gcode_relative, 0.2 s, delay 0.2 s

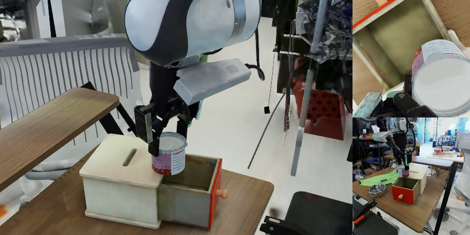R 561 -126 168, 8 -2 -100, 31 95 0, 66. Camera 258 426 571, 40 -78 -48, -89 -46 0

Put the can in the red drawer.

G91 G1 X-4.8 Y-7.8 Z-1.7 A-0.2 B-0.2 C2.4 S26.4
